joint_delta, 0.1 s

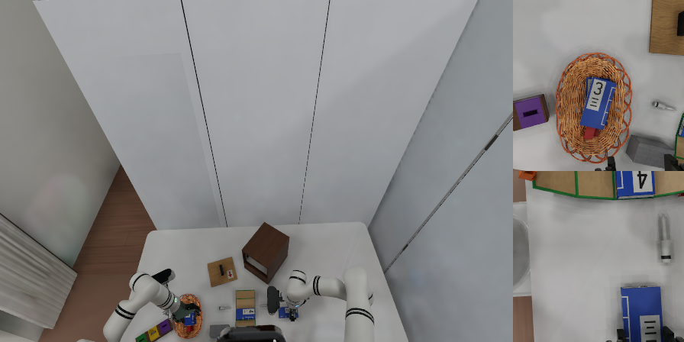R joints 59 89 -159 -81 -109 -60 158, 286 -161 26, 0 -1 -100, 100 -1 0, 42. L joints -22 -81 97 104 108 101 127, 255 247 154, -3 -23 -97, 32 -92 21, 57. Camera -48 -35 1271, 69 -1 -72, -4 -100 -3

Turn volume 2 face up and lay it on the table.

R473523528517472487480514 L462505591534586508556501
